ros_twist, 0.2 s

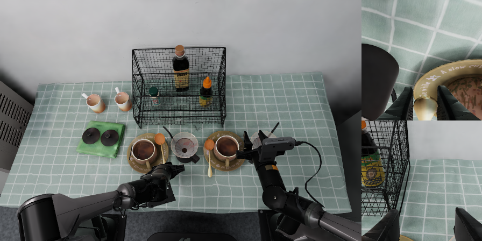R 268 -214 184, 94 6 -34, 6 -100 0, 42. L 190 85 87, 44 -2 -90, -21 97 -13, 16. Camera 0 -2 873, 43 3 -90, -2 -100 -5

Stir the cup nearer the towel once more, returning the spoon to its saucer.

right_twist: {linear: {x: 0.001, y: -0.002, z: 0.002}, angular: {x: 0.00, y: 0.00, z: 0.00}}
right_gripper: {position: 0.042}
left_twist: {linear: {x: -0.027, y: 0.039, z: -0.079}, angular: {x: 0.38, y: -0.06, z: -0.42}}
left_gripper: {position: 0.000}
